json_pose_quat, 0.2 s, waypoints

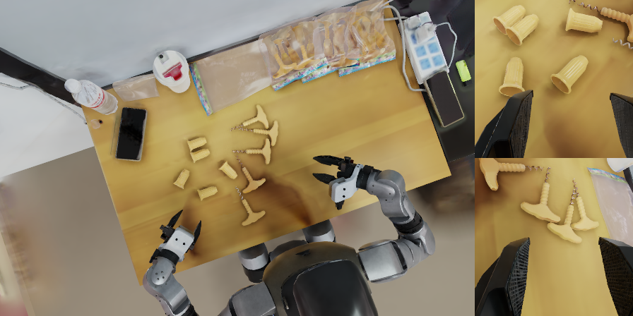R 213 -119 159, 50 67 -55, 82 -16 55, 45. L 194 234 127, 55 -55 -63, -77 -63 -12, 51. Camera 271 85 978, 4 -2 -100, -33 -94 1
{"right": {"position": [0.213, -0.119, 0.159], "rotation": [0.050, -0.600, -0.645, -0.471], "gripper": 0.045}, "left": {"position": [0.194, 0.234, 0.127], "rotation": [0.135, 0.805, -0.409, 0.408], "gripper": 0.051}}

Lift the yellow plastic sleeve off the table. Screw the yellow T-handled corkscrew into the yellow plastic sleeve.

{"right": {"position": [0.213, -0.103, 0.154], "rotation": [0.038, -0.568, -0.684, -0.456], "gripper": 0.044}, "left": {"position": [0.198, 0.230, 0.124], "rotation": [0.129, 0.796, -0.434, 0.402], "gripper": 0.050}}
